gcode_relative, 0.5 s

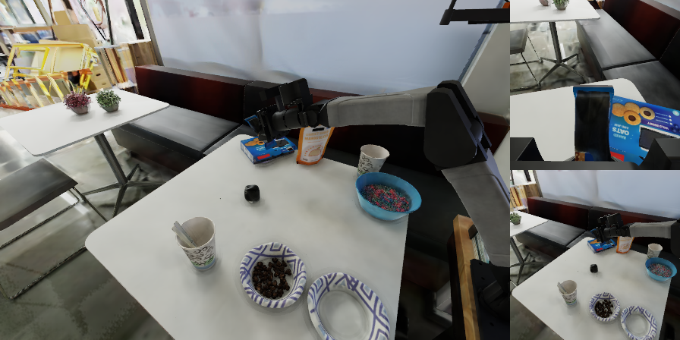R 636 -154 158, 87 -25 -43, -27 -96 2, 39. Camera 302 403 509, 45 -66 -60, -84 -55 -3

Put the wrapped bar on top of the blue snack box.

G91 G1 X16.8 Y-17.7 Z-6.7 A0.4 B0.4 C-4.0 S35.8
